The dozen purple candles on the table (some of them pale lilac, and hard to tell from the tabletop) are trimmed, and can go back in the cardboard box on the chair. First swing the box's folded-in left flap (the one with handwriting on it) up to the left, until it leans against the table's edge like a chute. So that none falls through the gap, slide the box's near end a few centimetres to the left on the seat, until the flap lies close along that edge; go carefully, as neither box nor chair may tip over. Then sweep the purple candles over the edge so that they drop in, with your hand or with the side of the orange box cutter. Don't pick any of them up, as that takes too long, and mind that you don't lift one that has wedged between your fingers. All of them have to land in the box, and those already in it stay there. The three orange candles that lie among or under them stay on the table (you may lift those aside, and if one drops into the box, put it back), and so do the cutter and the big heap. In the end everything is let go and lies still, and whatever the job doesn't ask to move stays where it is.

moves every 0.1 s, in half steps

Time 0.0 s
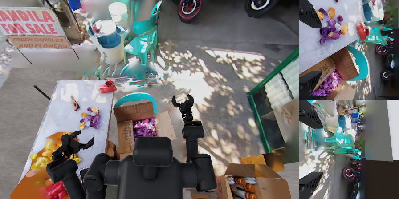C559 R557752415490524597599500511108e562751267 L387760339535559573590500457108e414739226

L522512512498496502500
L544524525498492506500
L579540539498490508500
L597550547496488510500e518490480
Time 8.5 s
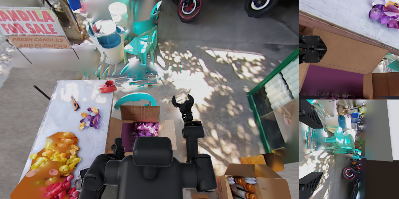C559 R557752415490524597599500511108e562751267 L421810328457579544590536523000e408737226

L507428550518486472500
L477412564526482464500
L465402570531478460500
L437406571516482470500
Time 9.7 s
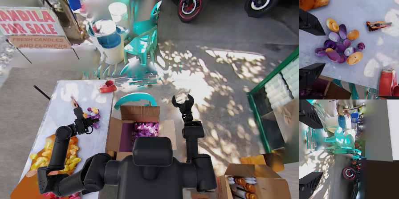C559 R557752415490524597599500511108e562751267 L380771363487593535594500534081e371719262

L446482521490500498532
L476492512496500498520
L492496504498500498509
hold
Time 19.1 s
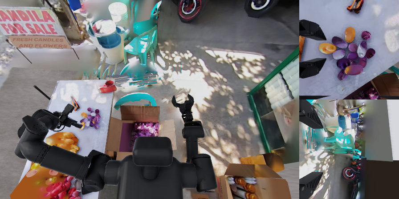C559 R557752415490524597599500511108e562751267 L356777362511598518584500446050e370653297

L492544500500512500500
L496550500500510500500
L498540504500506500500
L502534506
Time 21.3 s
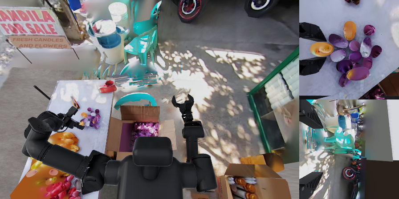C559 R557752415490524597599500511108e562751267 L356787363512598516581500441043e369661299

L490426504
L476440508502492502490
L466456510504484502490
L450482509506464504490e490500478
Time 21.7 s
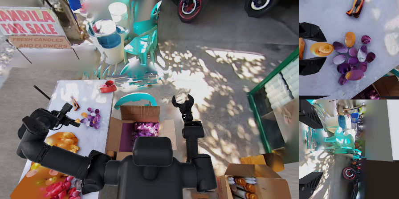C559 R557752415490524597599500511108e562751267 L350777364509598519586502450043e369655297

L434498515510446508490
L432510517510440508490
L426510519510438508490
L424510521510438508490
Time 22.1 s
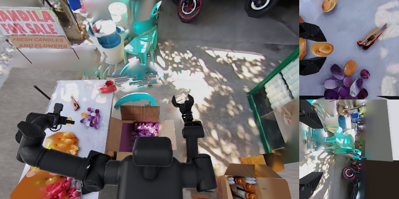C559 R557752415490524597599500511108e562751267 L335778367492596526599510493043e367660293

L424512519510438508490
L426512519510438508490e484554490
L428514517510438508490e486558494
L444520519510454504490
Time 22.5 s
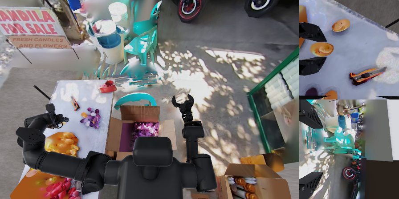C559 R557752415490524597599500511108e562751267 L319781371475593525592515537043e364670293

L454528515506472504490
L464542506502486502490
L472552502
L484546500
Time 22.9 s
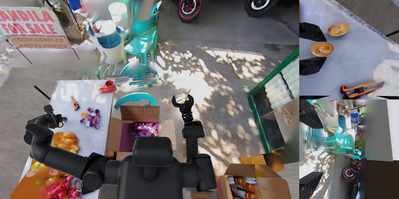C559 R557752415490524597599500511108e562751267 L313789373472593525588514546043e366676299

L492536496
L498518498
L500506500
hold
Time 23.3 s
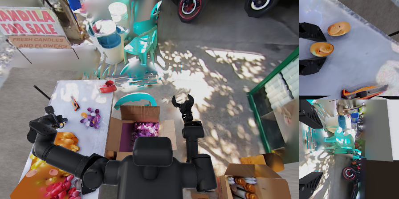C559 R557752415490524597599500511108e562751267 L312792373471592525588515546042e367678302

L502504498
L502504498
L502502498
L502502498
L502502498
L502502498
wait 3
L502502498500500500514
L502502498500500500513
L498500500500500500510
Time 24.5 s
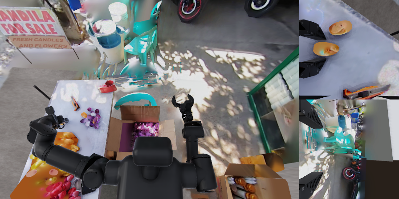C559 R557752415490524597599500511108e562751267 L313793372472593524588515546052e367678301

L496496504
L498498504
hold
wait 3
L508472494
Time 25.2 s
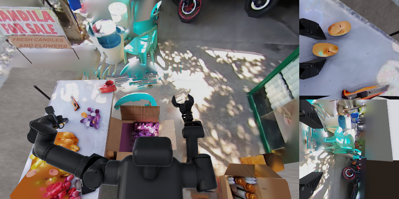C559 R557752415490524597599500511108e562751267 L312792372471593524588516546053e367677300

L518446488
L536424502
L548414517
L570438531504490492500
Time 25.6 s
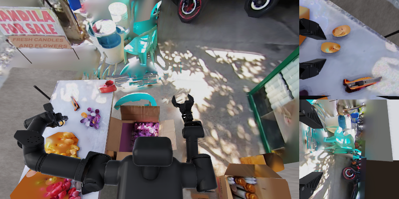C559 R557752415490524597599500511108e562751267 L319778372471593523587515548053e363672291

L588470535502476488500e498504494
L612496535498468482496e502514512
L627504544498464480500
L623508542498466482500
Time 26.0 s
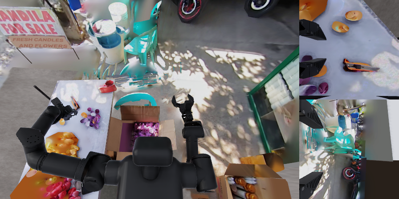C559 R557752415490524597599500511108e562751267 L342776380478596517573505569051e364672294

L616512536496470484500
L586510525496478488500
L562508517498486492500e508508518
L528506504498492496500e500512504
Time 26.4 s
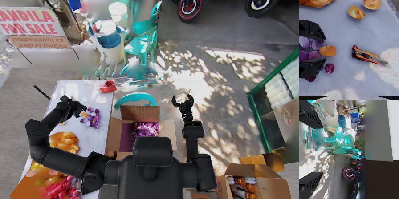C559 R557752415490524597599500511108e562751267 L357777385483598512561501579050e367671300

L512504500
hold
hold
hold
L496522504500502500500
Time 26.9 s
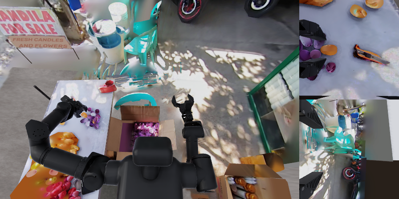C559 R557752415490524597599500511108e562751267 L358778386484598512561500579050e367672300

L492544510502506502500
L490550506
L488544502
L490538504e506526516
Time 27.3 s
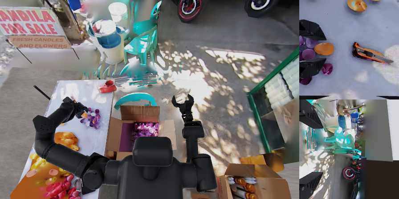C559 R557752415490524597599500511108e562751267 L357786387483598514563500577050e370673306

L492536504e504530512
L494536502
L494534504
L496520502500502500477
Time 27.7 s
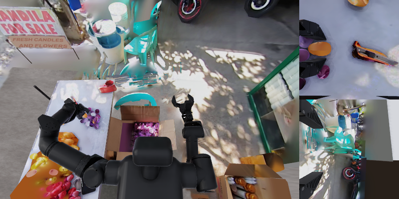C559 R557752415490524597599500511108e562751267 L355793388483598513563500577047e371677309

L498506498500502500477
L498500500500500500483
L500500500500500500490
L500500500500500500490
L500500500500500500491
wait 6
L500478500
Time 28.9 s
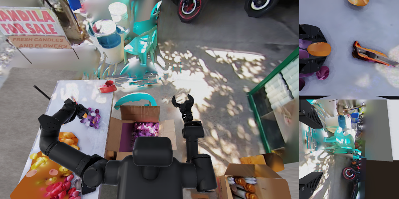C559 R557752415490524597599500511108e562751267 L355793388483598513563501577037e371677308

L500456500
L494432506
L488422506
L464436510508500504490e479502460
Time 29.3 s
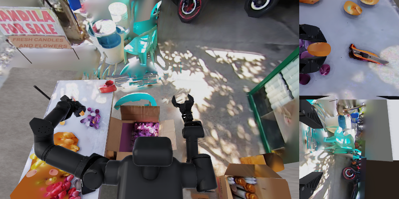C559 R557752415490524597599500511108e562751267 L353780388482597514564501577037e368675303

L444454511514502510490e479514458
L414488509520500516490
L392506517528502524490
L376522508528502526490
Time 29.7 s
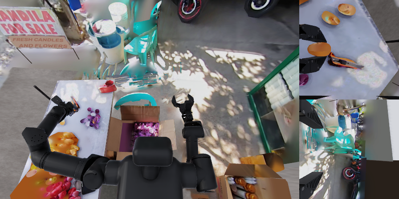C559 R557752415490524597599500511108e562751267 L333777392469590530566497576037e364679295

L376526504528502526490
L396530501522500522490
L420540495514498516490
L446550495506500508490
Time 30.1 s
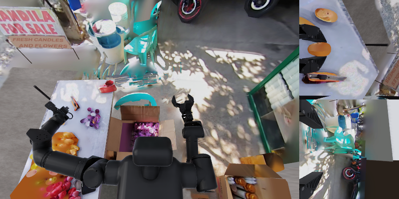C559 R557752415490524597599500511108e562751267 L314783394458579544566494575037e365683296

L464558494
L478550492
L488536496
L494520496
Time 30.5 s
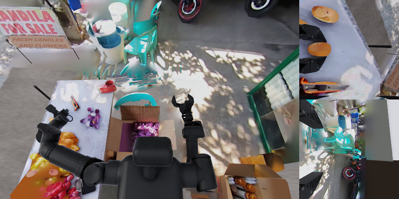C559 R557752415490524597599500511108e562751267 L310791393457579544566495575037e368686303

L498506498
L500504496
L500504496
L500504496
L500504496
L500504496
L500504496
